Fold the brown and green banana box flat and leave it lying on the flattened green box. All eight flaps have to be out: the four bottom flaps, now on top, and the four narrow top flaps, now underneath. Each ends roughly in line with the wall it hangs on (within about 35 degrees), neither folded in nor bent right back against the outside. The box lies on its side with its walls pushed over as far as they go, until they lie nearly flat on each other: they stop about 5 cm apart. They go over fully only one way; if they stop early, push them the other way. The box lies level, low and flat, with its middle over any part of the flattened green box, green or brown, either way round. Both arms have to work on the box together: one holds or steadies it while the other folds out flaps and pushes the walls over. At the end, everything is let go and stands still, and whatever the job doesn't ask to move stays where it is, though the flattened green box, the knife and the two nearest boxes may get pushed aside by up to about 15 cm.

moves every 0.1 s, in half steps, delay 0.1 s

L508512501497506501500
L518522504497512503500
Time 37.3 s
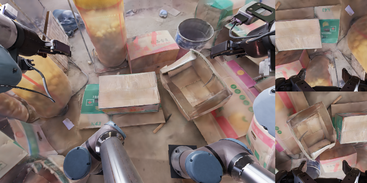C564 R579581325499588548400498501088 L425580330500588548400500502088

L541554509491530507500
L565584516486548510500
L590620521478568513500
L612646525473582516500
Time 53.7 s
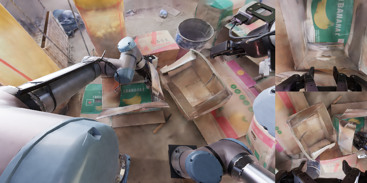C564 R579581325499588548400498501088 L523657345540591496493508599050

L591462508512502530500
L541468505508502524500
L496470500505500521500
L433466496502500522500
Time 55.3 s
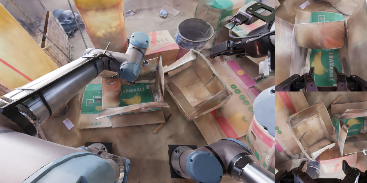C564 R579581325499588548400498501088 L485654343478598498493500600050

L490502498
L496500500
hold
hold
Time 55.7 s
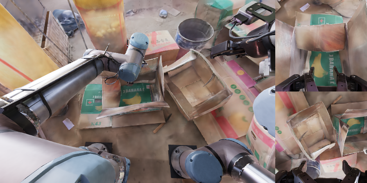C564 R579581325499588548400498501088 L483655342476597498493500600050

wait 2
L500514496496500505500
L500528494494500511500
L499568485486500525500
L499604478479500539500
L493642474477500545500
L486670474476498547500
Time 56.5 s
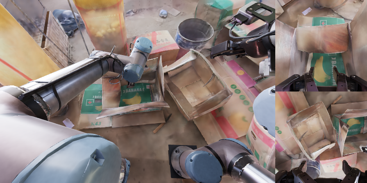C564 R579581325499588548400498501088 L483662341467594493493505600050

L479680477483500534500
L472684483489500524500
L458658487493500512500
L445632488495500507500
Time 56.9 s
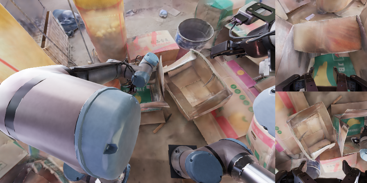C564 R579581325499588548400498501088 L480683339453587486491511599050

L423590488
L406556489
L410524490
L419500489
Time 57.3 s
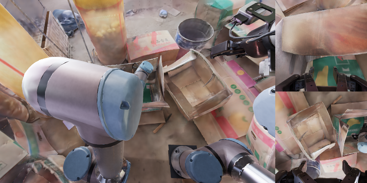C564 R579581325499588548400498501088 L472695337451586484491513599050

L447468493
L472440496
L485408499
L494382500
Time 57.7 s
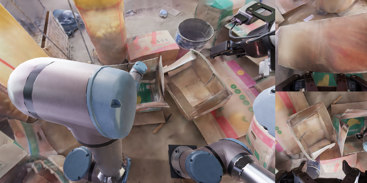C564 R579581325499588548400498501088 L464693336451586484491513599050

L483362500
L470348500
L446348497
L426350494503500497500
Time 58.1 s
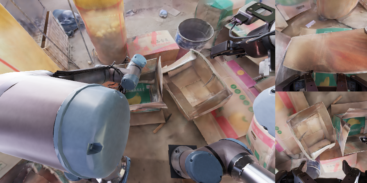C564 R579581325499588548400498501088 L462677336451586484491513599050

L402362493509498486500
L386376492515498478500
L374398489520498469500
L367416491523498466500
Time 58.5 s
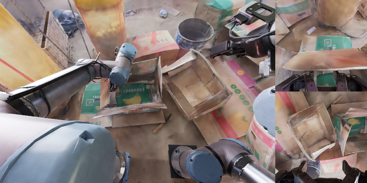C564 R579581325499588548400498501088 L453662336454587486491511599050

L383438493521498467500
L404452494519498471500
L456460498514500473500
L502462501511500476500
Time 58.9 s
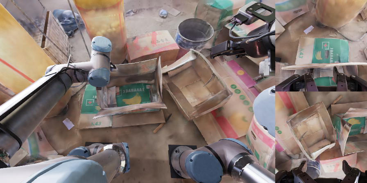C564 R579581325499588548400498501088 L437652335468594493491504599050

L564452505510500474500
L611442505509500471500
L642430487513500471538
L658422465519502471538
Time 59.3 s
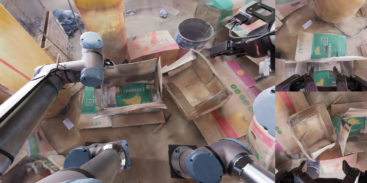C564 R579581325499588548400498501088 L440648335477597497491501600050

L663418428527502474538
L664414399535504475538
L661424372540504479524
L659432354544504480510
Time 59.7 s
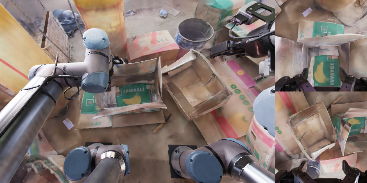C564 R579581325499588548400498501088 L459638330488599506491493599078

L649456340542504486500
L640480330540502489500
L618500337534502494500
L599514349529500496500
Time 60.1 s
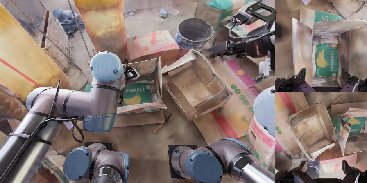C564 R579581325499588548400498501088 L480631310495597525491474596088

L574516382522500498500
L553514409517500500500
L534510442511500500500
L520506465506500500500
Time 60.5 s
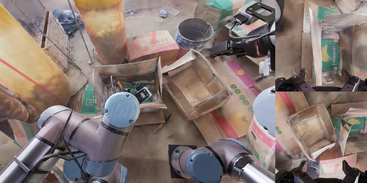C564 R579581325499588548400498501088 L490632295496594535491465593088

L511504483
L505502491
L504500495
hold
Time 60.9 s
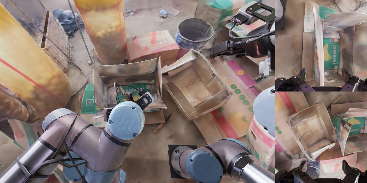C564 R579581325499588548400498501088 L491633292496593537491463592088

hold
hold
hold
hold
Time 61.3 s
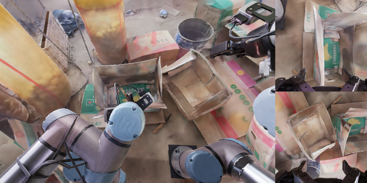C564 R579581325499588548400498501088 L492633291496593537491463592088

hold
L499510502
L499520504502500501500
L497548509504500500500
L495574513
L492590521506500500460
L492600527504498500460
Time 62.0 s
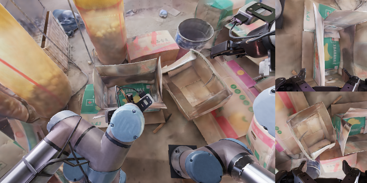C564 R579581325499588548400498501088 L491637292496592538491462592088

L493598531504498500460
L494596534
L495578530500500500471
L495562524500500500485
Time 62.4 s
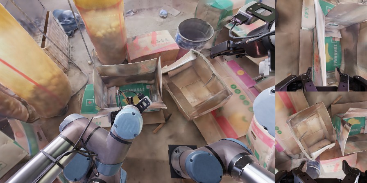C564 R579581325499588548400498501088 L491649296496592540491460591054

L496542516500500500460
L498526510500500500460
L498514506500500500460
L499508502500500500460
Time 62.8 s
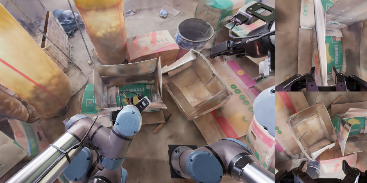C564 R579581325499588548400498501088 L490655298496591540491460591038

L499504502498500499469
L500502500498500499483
L500502500497500501493
L501502498497500501493
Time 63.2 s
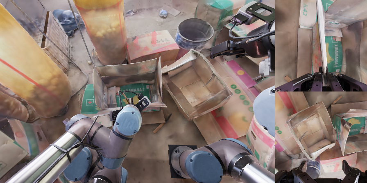C564 R579581325499588548400498501088 L490655298497591540491459591007

L501502498499500502494
hold
hold
hold
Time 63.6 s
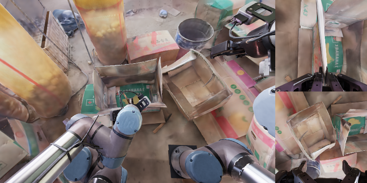C564 R579581325499588548400498501088 L490656298496592540491460591007

hold
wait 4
L497488503498500499494
L493476508496500499494
L487442519492500499494
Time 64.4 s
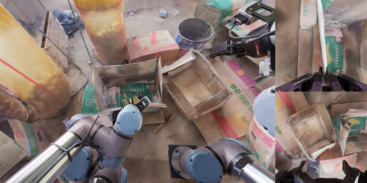C564 R579581325499588548400498501088 L490655298496592540491460591006

L481412529488500498494
R496512505497498497460 L475384540484500498495
R495524509496496492460 L468366546480498497495
R483560522491490479460 L453352551474496497495
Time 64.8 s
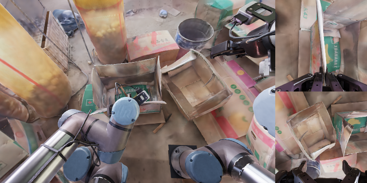C564 R578581325499588548400499501088 L488647301497594535491465593006

R474592531485484467490 L441340555468494494495
R456638543480472446460 L425334559462490494495
R440674552475460424460 L411330561456488492495
R429690554475448405460 L391352558454478491495
